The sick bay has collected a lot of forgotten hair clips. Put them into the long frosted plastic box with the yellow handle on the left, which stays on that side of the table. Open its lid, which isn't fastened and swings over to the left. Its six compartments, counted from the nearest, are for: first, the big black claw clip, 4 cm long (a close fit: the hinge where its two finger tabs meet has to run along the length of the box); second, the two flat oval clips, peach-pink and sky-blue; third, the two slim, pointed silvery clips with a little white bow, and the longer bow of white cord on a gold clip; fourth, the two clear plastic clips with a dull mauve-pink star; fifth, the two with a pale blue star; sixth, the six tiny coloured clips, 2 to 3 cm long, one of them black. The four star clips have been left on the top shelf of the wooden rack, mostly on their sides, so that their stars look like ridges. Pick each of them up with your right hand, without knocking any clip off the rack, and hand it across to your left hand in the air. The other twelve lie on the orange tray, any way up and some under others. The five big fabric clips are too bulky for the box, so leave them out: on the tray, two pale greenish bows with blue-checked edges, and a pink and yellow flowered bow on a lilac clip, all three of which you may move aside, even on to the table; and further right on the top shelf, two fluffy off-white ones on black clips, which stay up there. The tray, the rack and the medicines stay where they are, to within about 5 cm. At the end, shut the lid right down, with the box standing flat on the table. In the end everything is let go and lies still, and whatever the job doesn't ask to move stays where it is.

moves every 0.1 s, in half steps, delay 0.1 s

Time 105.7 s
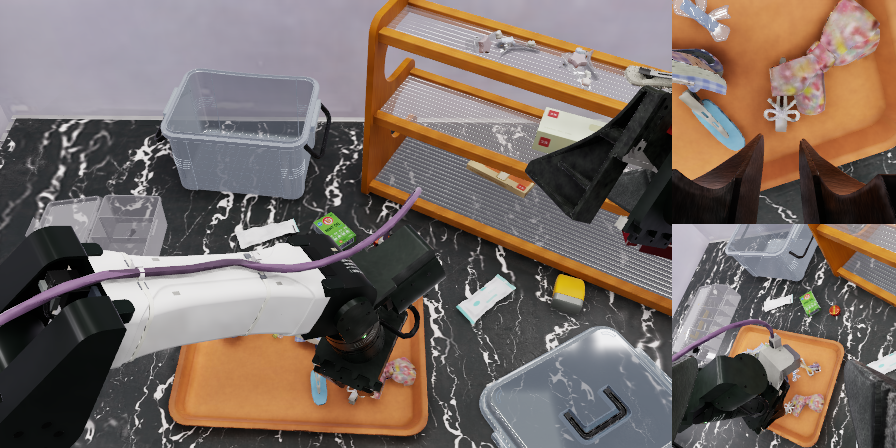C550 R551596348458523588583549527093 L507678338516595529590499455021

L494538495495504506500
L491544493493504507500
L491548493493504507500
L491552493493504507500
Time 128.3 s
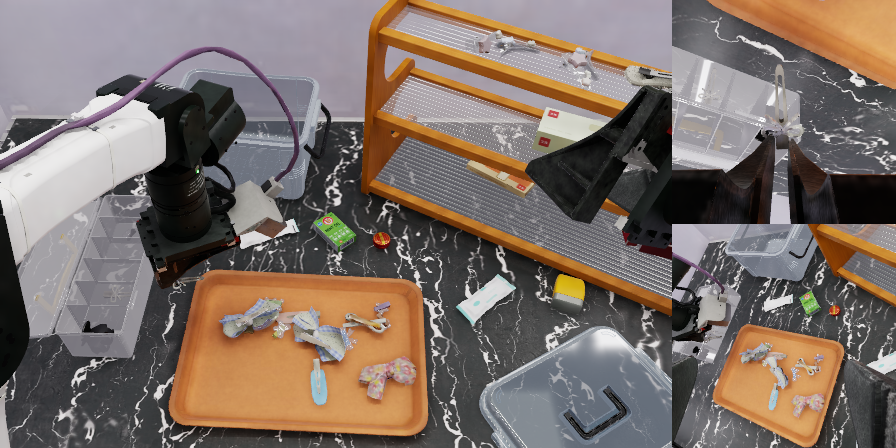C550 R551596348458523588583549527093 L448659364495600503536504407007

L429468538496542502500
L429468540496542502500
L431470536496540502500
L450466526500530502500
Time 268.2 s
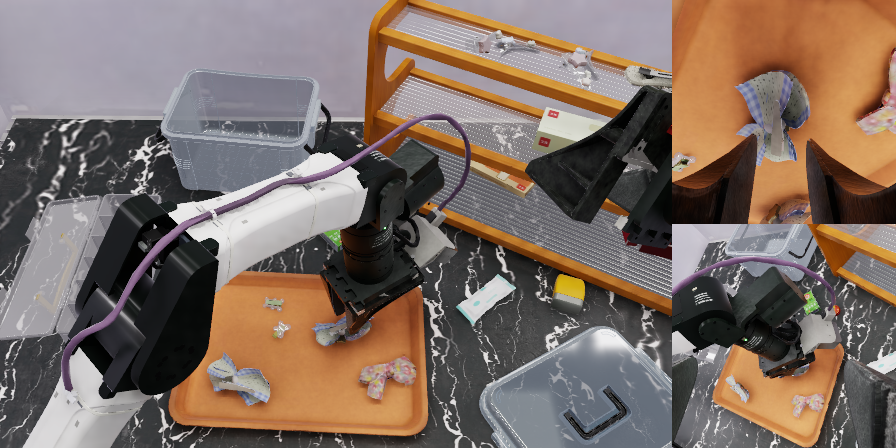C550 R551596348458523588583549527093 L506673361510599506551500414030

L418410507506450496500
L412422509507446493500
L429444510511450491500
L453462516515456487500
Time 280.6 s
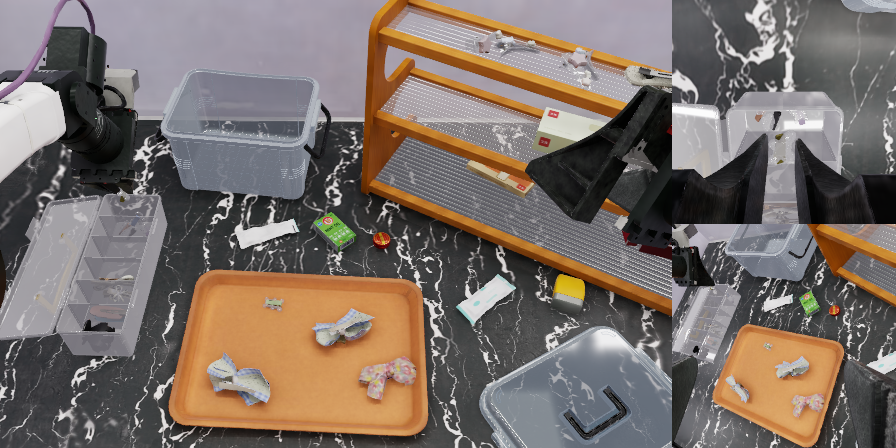C550 R551596348458523588583549527093 L426664406501585552600500497016

L502494504
L502494504
L500496502
hold
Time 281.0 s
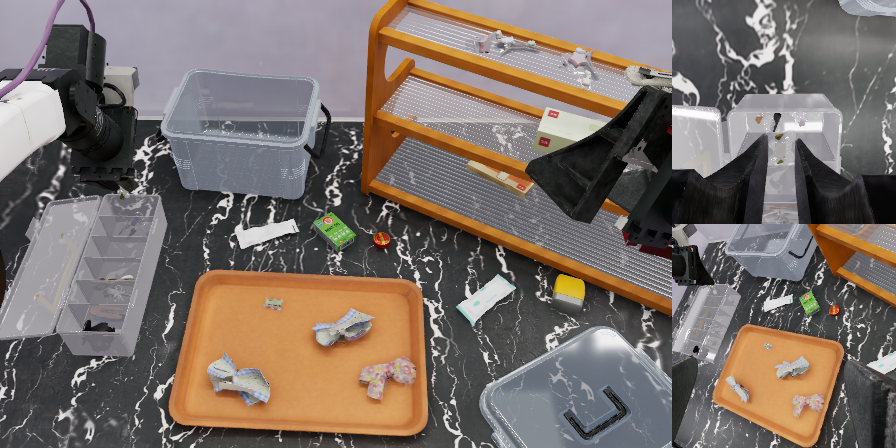C550 R551596348458523588583549527093 L426663407501585553600501497016

hold
L502504498
L502504498
L500502496
hold
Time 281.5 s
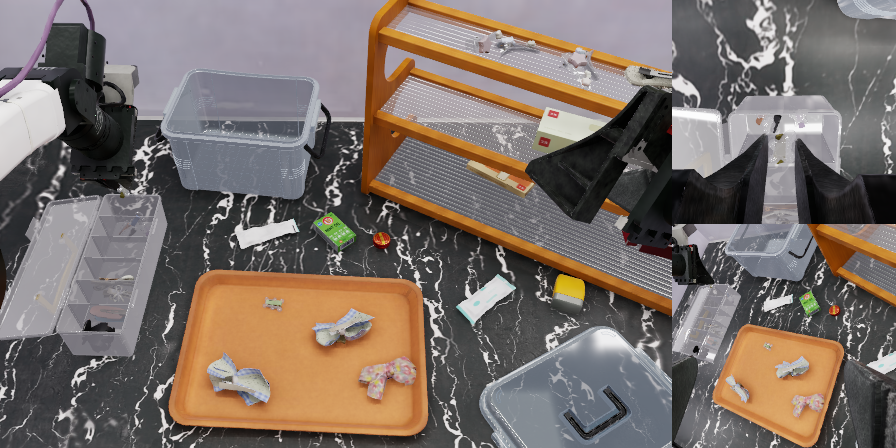C550 R551596348458523588583549527093 L426663407501585553600501497016

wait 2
L500516494500498500500
L499530490500496498500
L499544490
L497552492
L500544500
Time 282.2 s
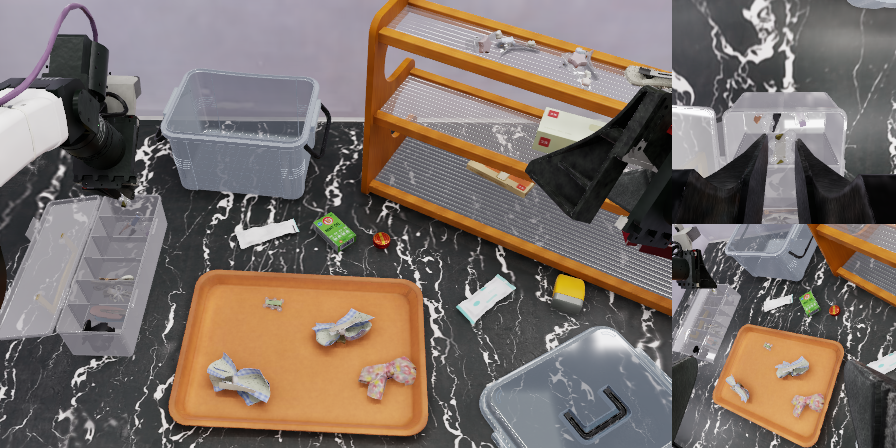C550 R551596348458523588583549527093 L426668405501586551600500497016

L500542506506496500500
L501540508504496500500
L501540508
L498530506
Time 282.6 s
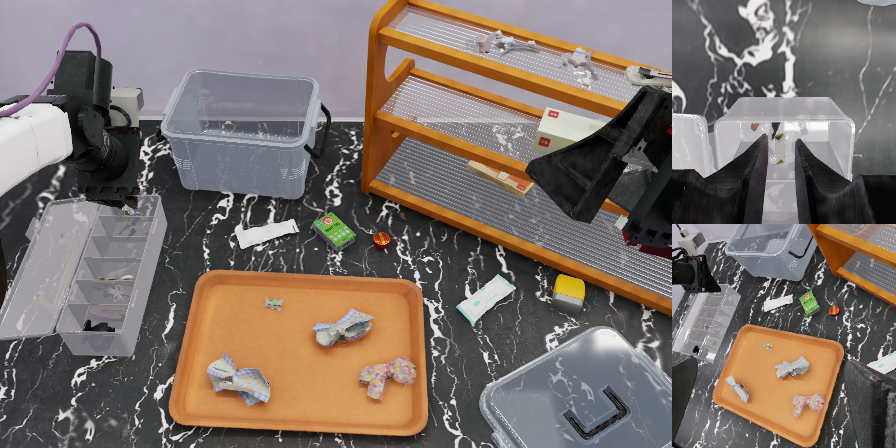C550 R551596348458523588583549527093 L426671406501585552600500497016

L496522502
L496516498500496500514
L498516496500496500507
L498516496500496500505
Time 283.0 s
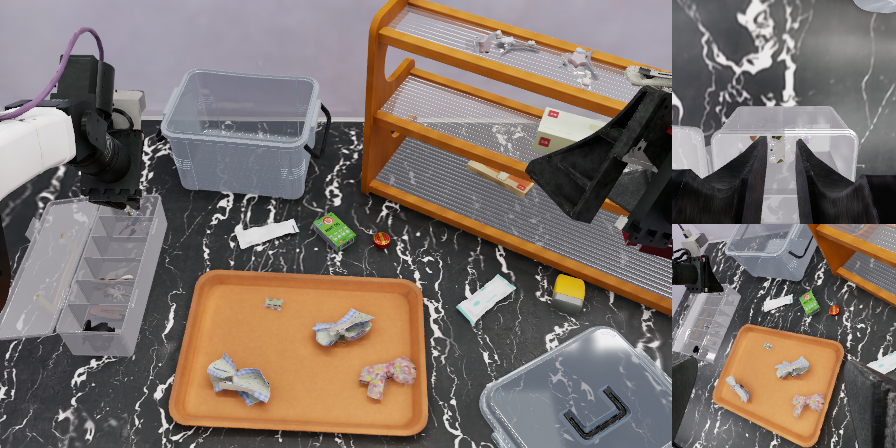C550 R551596348458523588583549527093 L426673407501585553600500497021

L498516496
L498514494
L498508498
hold
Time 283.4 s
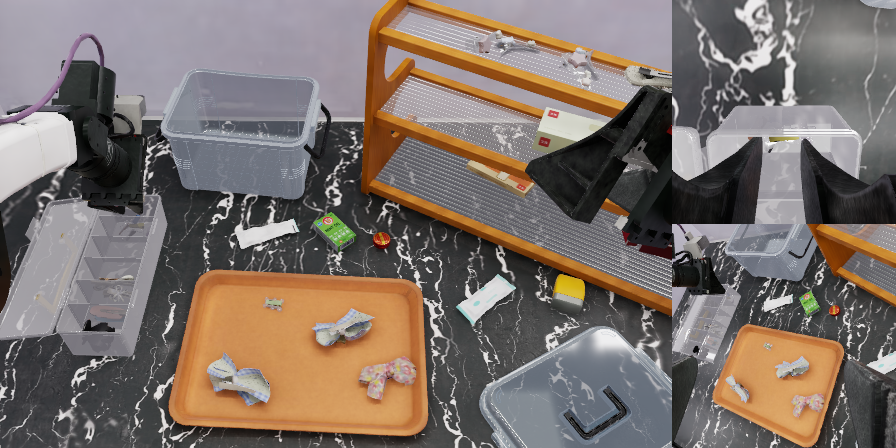C550 R551596348458523588583549527093 L426675406501585553600500498023

hold
hold
L498492502
L498484504
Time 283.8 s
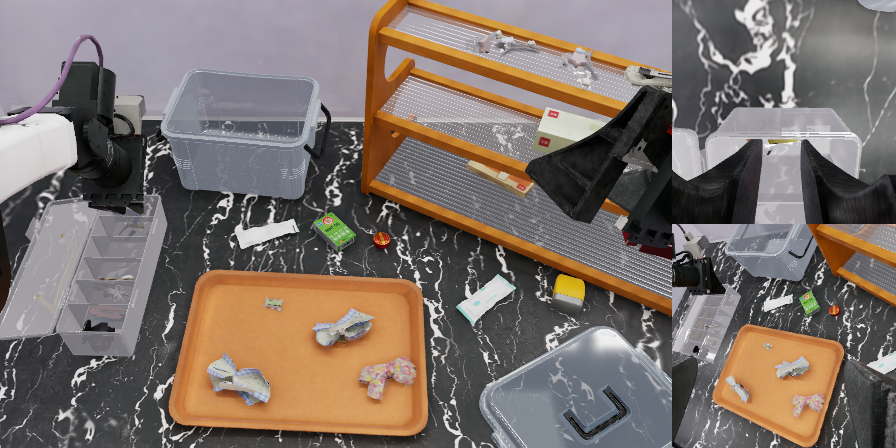C550 R551596348458523588583549527093 L427675407501585553600500499023

L498468504
L498452506
L498436506
L498430504
L502412494498502500507
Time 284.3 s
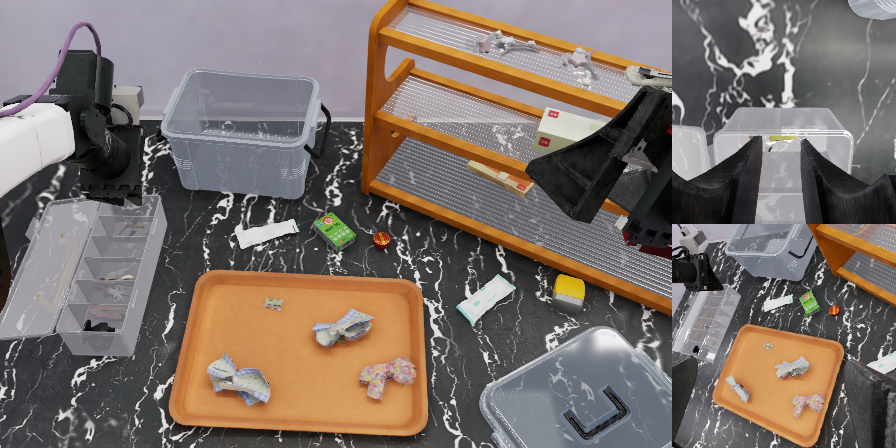C550 R551596348458523588583549527093 L427671408501585553600500499023

L503390488498504500507
L520404476496518504506
L537426463495534506500
L550458448491548511500
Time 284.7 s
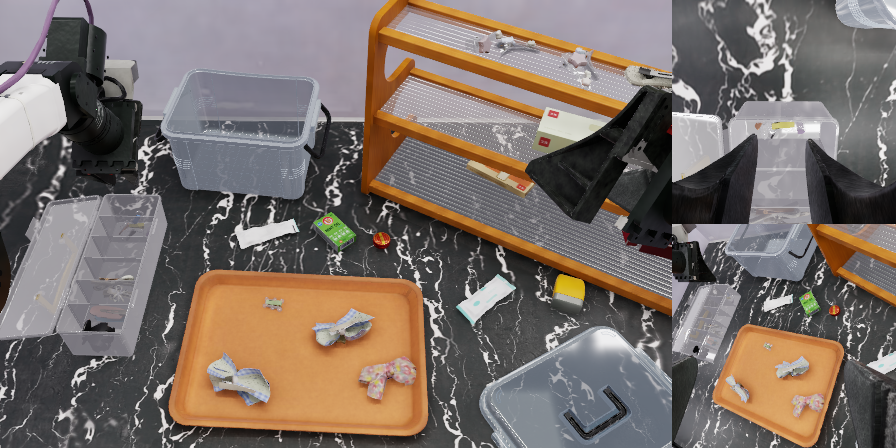C550 R551596348458523588583549527093 L427661408501586552600501496029

L560470447491558511500
L566472449495562510500
L562476447495564510500
L560476447495564510500
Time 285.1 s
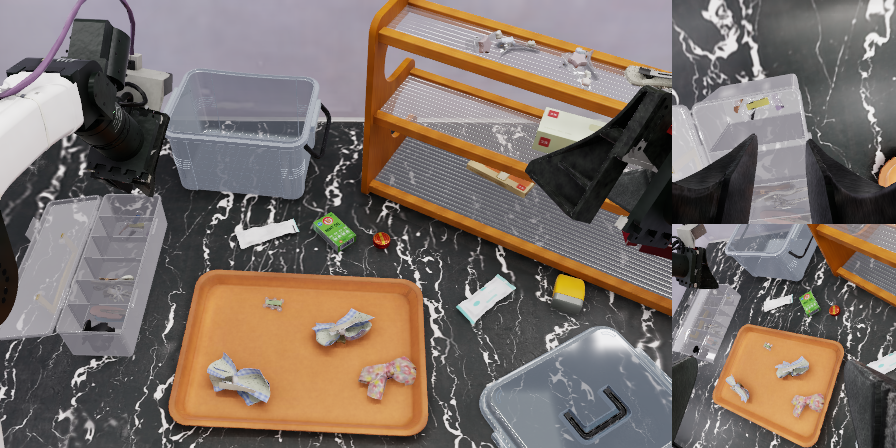C550 R551596348458523588583549527093 L435662402508589546596505473029

L560474449495564508500
L560474449495564508500
L560474447493564509500
L560474445493564509500
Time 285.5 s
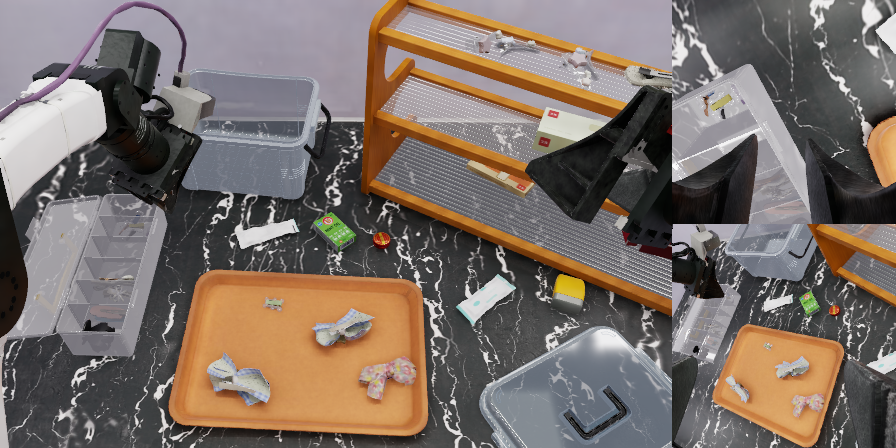C550 R551596348458523588583549527093 L444664397514591539585509448029

L562474445493564507500
L560474447493564507500
L560476447493564507500
L560478447493564507500
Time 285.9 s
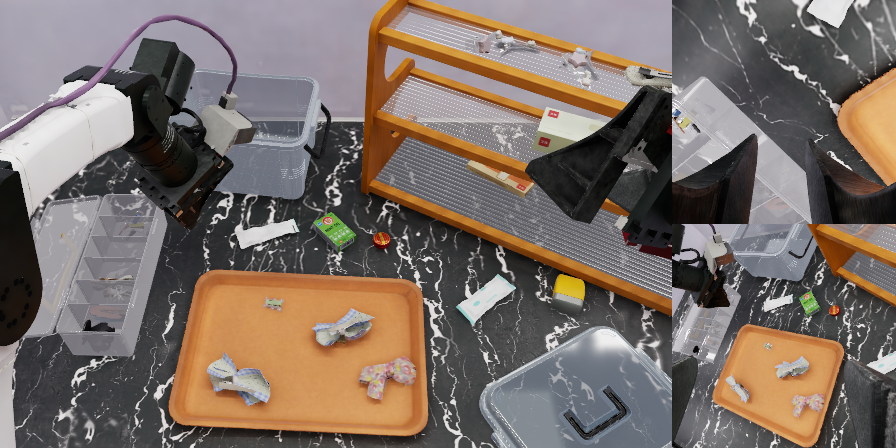C550 R551596348458523588583549527093 L452665392519594530568510427029

L560480447493564507500
L560484449490564505500
L558488449490564505500
L558492451488564505500
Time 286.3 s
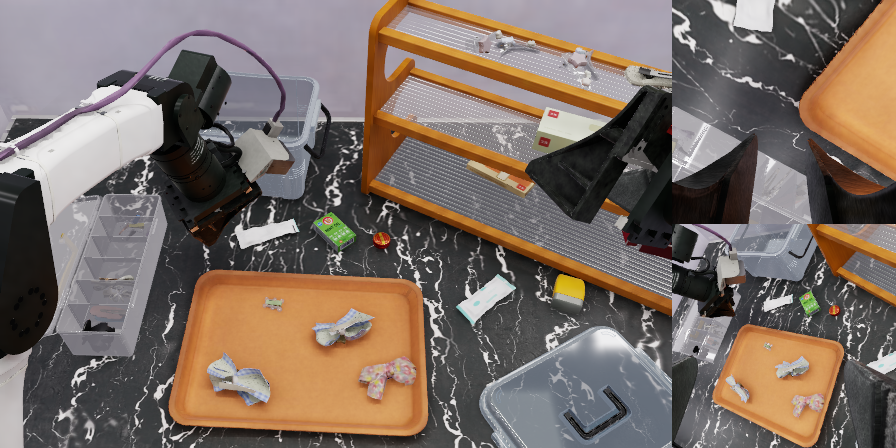C550 R551596348458523588583549527093 L461665385521596521545510411029

L558498453489564507500
L560504453487564507500
L558510451487564507500
L539506461486548505500
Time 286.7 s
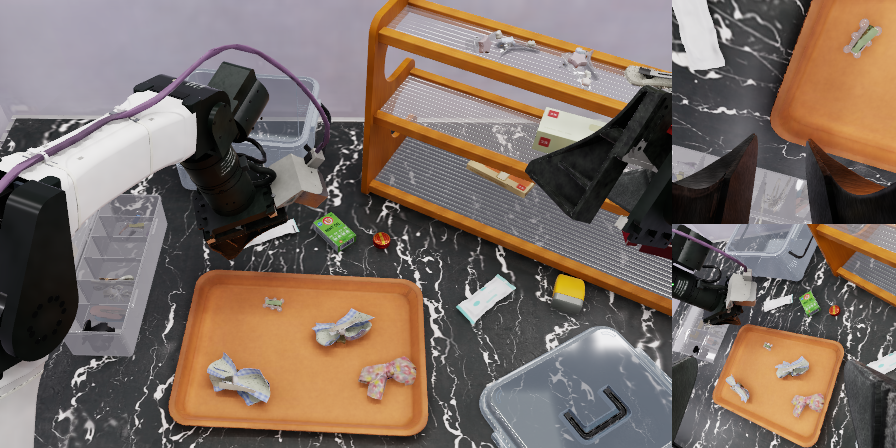C550 R551596348458523588583549527093 L469667380520597512519508402029

L535502463488544503500
L533498467488540503500
L535498467488540501500
L526496472490532501500
